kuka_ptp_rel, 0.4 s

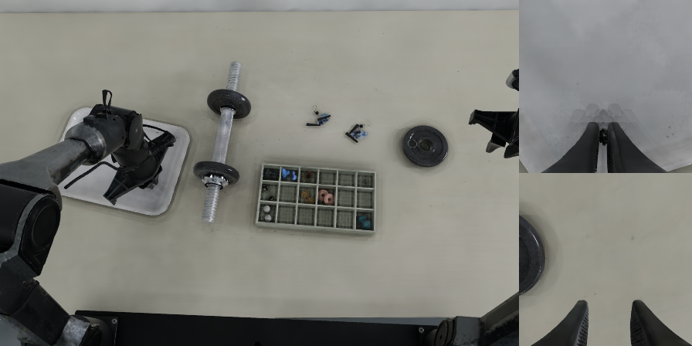R joints -20 108 -78 2 62 -2, 347 -423 107, 3 -1 -100, -33 -94 0, 26. L joints -13 106 -56 0 47 -66, 295 236 32, -4 1 -100, 80 -60 -3, 6. Camera 0 2 855, 36 2 -93, 3 -100 -1

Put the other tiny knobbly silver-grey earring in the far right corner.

R: GRIP(25.2)
L: PTP_REL {A1 0.10, A2 -0.32, A3 -0.40, A4 -0.07, A5 0.64, A6 0.12}
L: GRIP(0.0)
